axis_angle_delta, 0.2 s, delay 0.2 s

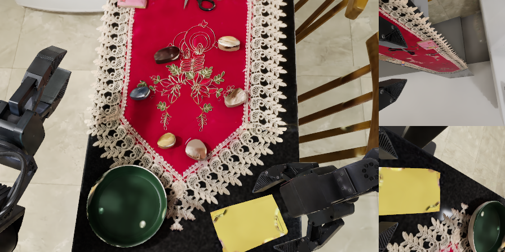R 225 -97 5, -18 54 -82, 95 32 0, 94. L 458 249 148, 94 -27 -23, 18 -18 97, 51. Camera 148 5 720, 33 5 -94, 2 -100 -4

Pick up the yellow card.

right position: 0.0 0.0 0.1; rotation: 0.94 -0.06 0.33 0.3; gripper: 6.3
left position: 0.0 0.0 0.0; gripper: 5.0
